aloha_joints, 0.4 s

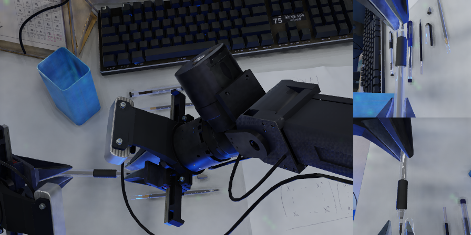R joints 42 109 73 -13 -31 -34, 287 92 103, 2 76 -65, 100 -3 -1, 13. L joints -2 70 21 9 41 93, 288 186 97, 55 -69 -47, -63 2 -78, 10. Camera -5 0 715, 52 5 -85, 1 -100 -6
[-0.042, 1.228, 0.374, 0.157, 0.711, 1.618, 0.11, 0.731, 1.902, 1.271, -0.219, -0.550, -0.591, 0.15]

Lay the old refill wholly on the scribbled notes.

[-0.042, 1.228, 0.374, 0.157, 0.711, 1.618, 0.00, 0.729, 1.912, 1.274, -0.215, -0.551, -0.590, 0.00]
